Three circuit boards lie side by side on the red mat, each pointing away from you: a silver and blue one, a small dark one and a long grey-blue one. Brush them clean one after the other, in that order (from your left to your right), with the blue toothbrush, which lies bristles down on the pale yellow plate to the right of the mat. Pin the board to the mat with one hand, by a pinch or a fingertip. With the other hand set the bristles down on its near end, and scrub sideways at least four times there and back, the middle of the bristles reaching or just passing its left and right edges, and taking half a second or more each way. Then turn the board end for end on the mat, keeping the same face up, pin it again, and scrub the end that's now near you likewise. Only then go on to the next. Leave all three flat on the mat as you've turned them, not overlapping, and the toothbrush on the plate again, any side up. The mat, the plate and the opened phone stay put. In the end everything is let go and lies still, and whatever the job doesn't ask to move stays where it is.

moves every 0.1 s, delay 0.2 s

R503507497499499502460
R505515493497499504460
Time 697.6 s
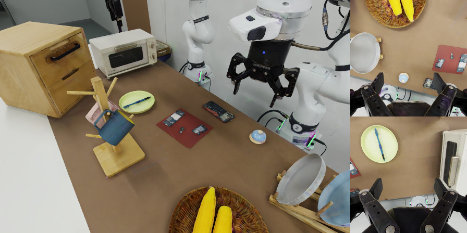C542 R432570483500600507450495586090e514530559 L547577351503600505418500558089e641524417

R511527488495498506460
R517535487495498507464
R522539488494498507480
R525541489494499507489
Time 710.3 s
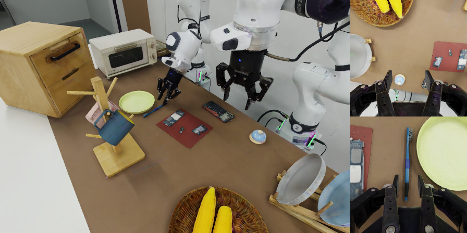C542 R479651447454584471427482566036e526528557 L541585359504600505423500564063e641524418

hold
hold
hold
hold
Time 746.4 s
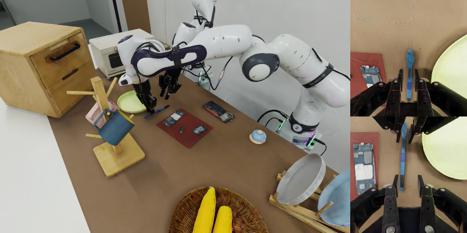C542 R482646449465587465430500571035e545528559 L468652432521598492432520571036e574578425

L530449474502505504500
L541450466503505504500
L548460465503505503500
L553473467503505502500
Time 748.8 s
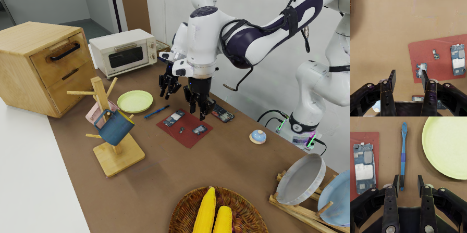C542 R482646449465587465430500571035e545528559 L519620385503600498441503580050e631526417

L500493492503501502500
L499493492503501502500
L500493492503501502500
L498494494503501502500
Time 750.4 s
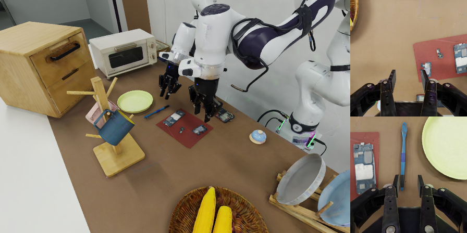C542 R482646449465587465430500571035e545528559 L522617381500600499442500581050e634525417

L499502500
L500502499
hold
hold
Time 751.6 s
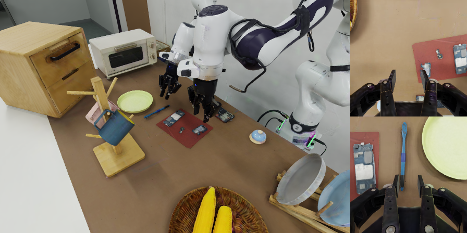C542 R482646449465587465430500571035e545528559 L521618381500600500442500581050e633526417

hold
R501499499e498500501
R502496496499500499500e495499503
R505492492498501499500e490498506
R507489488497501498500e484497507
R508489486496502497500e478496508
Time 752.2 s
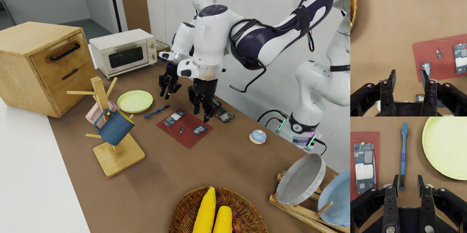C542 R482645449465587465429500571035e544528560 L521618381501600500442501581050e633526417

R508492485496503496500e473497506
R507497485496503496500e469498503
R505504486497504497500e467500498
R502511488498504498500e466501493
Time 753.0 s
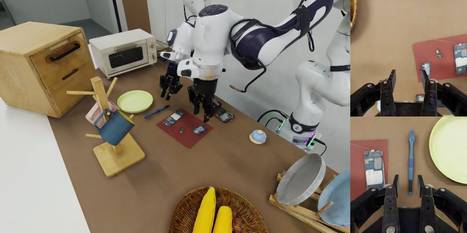C542 R483645444463585463431502572035e530527561 L521618381501600500442501581050e633526417

R495516494500504501500e486505485
R498511494500503501500e491504488
R501506494e496503492
R503502494
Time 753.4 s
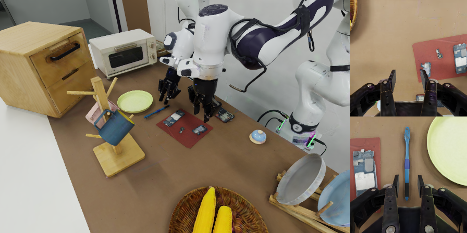C542 R481650444461585465433499574035e526528557 L521617381501600500442501581050e633525417

R504500495
R504499496
R504499496
R504499497
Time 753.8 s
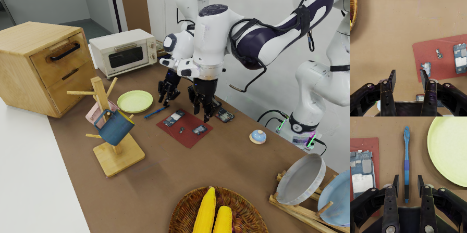C542 R480651443460585466433498574035e524529556 L521617381501600500442501581050e633525417

R503500497
R502500498
hold
hold
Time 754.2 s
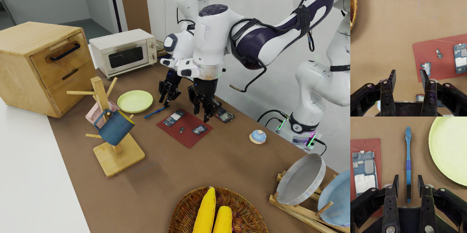C542 R481651443460585466434499575035e525529556 L521617381501600500442501581050e633525417

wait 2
R500501500
R500503500
R501505500
R501506500
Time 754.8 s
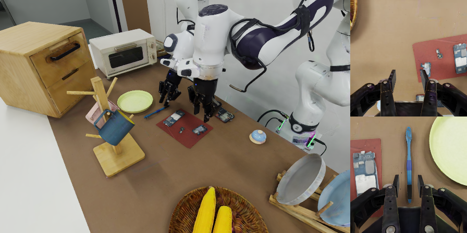C542 R481651442460585465434499575035e524529555 L521618381501600500442501581050e633525417

R500507500
R500507500
R500506499
R500506499
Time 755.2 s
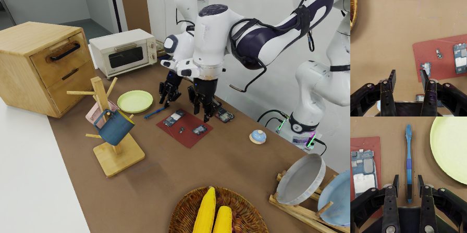C542 R481653443460585466434499575035e524529555 L521618381501600500442501581050e633525417

R500506499
R501506499
R501506499
R501506499
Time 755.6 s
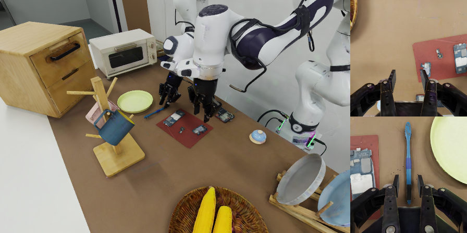C542 R481655443459585466434499575035e522530553 L522618381501600500442501581050e633525417

R501506499
R501506499
R502506498
R502506498
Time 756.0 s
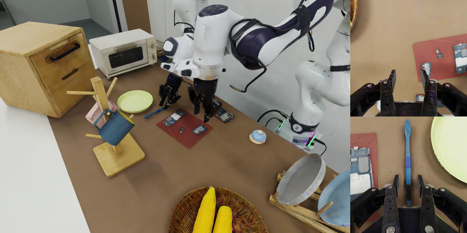C542 R481657443459585466434498575035e522530552 L522618381501600500442501581050e633525417

R502506498
R501506499
R501506499
R502507499
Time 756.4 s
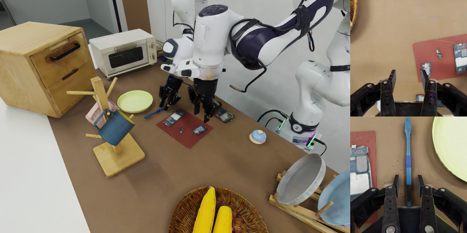C542 R481658443459585466434498575035e521531551 L522618381501600500442501581050e633525417

R503508500
R500500500500500500500
hold
hold
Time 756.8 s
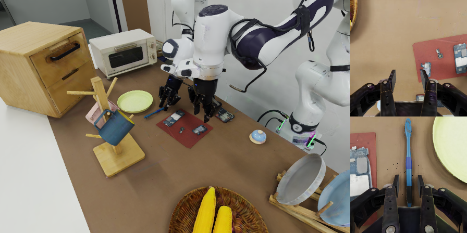C542 R481658442459584465434499575035e520531551 L522618381501600500442501581050e633525417

hold
R501499500500500500485
R501499500500500500485
R500499500500500500466
R501500501500500500480
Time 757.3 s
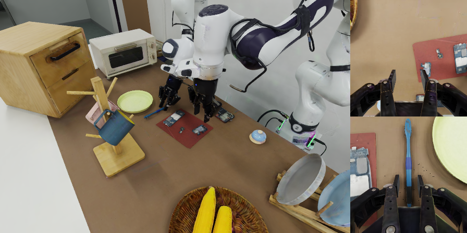C542 R480658442458584465434499575027e520531551 L522618381501600500442501581050e633525417

R500500501500500500482
R500500501500500500492
R500500501500500500492
R500500501500500500492
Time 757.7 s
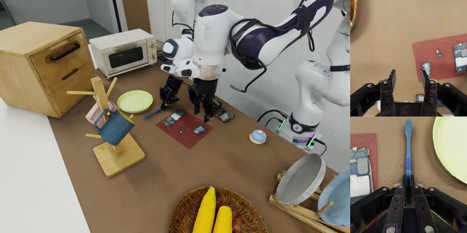C542 R480658442458584465434499575009e521530551 L522618381501600500442501581050e633525417

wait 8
R501491501
R501482501
R502474500
R503468499501499500492
R516465498503499498492
R527465497505499496492
R535467496506498496492
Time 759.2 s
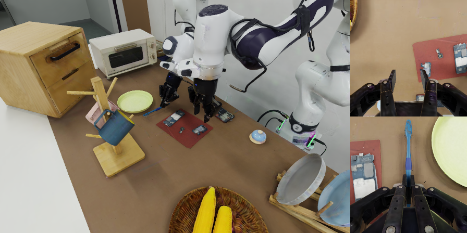C542 R481651440460585466435500576009e524529554 L522618381501600500442501581050e633525417

R541473496506498496492
R543478496506498496492
R543482495506498496492
R543486493505498496492
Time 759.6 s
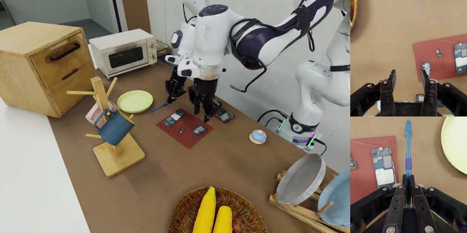C542 R493644439465589470435500576009e529528558 L522618381501600500442501581050e633525417

R544488491504498496492
R544490490504499496492
R545492490504499496492 L498500504500500500513
R545493489503499496492 L497501508500500500513
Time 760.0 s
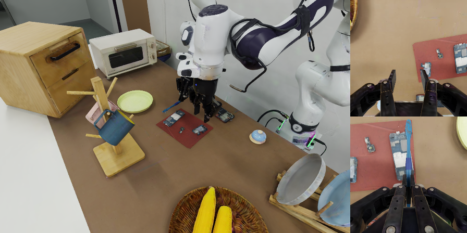C542 R507641437469591474434499575009e533527559 L522618381501600500442501581050e633525417

R546495488503500497492 L496501511500500500513
R546499487502500497492 L494504519
R548502486501501497492 L493506525
R547504485501501497492 L491508529
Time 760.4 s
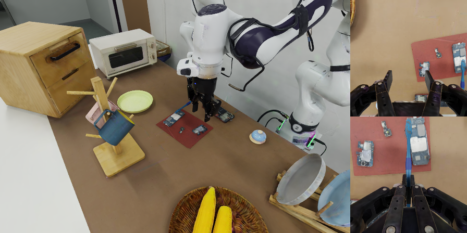C542 R519640436471593475433499574009e535527558 L521618383501600500442501581063e633525417

R546506484 L491513530
R544507483500501499492 L492517528
R540507483 L493520524
R530506485 L494517517501501500500
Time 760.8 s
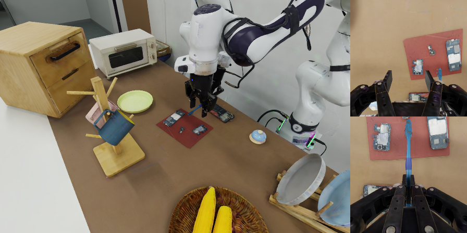C542 R535641433473593476433500574009e535528555 L519620393501600499442501581064e633526419

R524506485499500501492 L495517512
R519506485 L495517508
R517506486 L495516507
R516506487 L495515507
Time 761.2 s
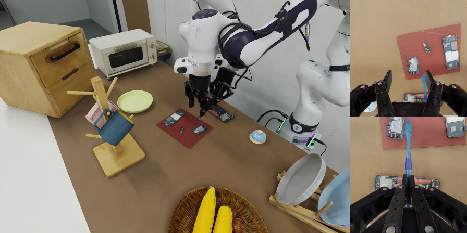C542 R544644431472593475433500574009e535529551 L519624397501600499443501582064e632526419

R513504488499501501492 L495513506
R511503488 L495511506
R508501490 L495509505
R507502490 L495509504
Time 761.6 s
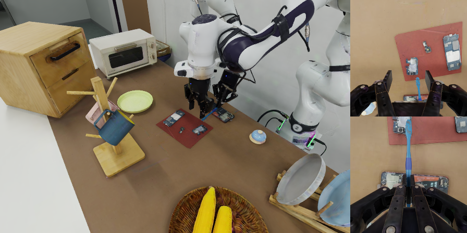C542 R548646430472593475433500574009e535530548 L519627398501600499443501582064e632526419

R506503490 L495509504
R507504489 L495510504
R506503490 L495509504
R505502491 L495507504
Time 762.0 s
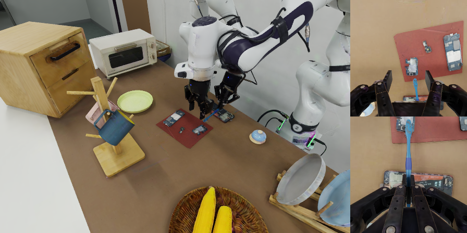C542 R550647429471592475433499574009e535531546 L520629398501600499443501582064e632526419

R503500492 L495506504
R502498492 L494504503
R502498493 L494504503
R502498493 L495504502
